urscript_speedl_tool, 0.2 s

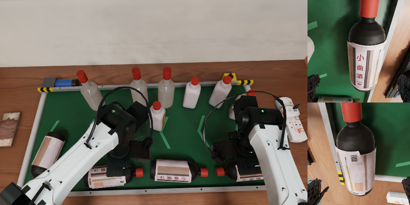R 273 677 156, 21 97 -14, -4 15 99, 94. L -131 670 151, -16 98 -15, 10 -13 -99, 94. Camera 843, -2 88 48, 100 2 0

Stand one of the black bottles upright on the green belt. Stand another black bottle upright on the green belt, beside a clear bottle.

speedl(in_tool([-0.017, -0.004, 0.023, 0.05, -0.15, -0.06]), a=5) # right
rq_move(2) # right
speedl(in_tool([0.002, -0.001, -0.001, 0.00, 0.00, 0.00]), a=5) # left
rq_move(1) # left
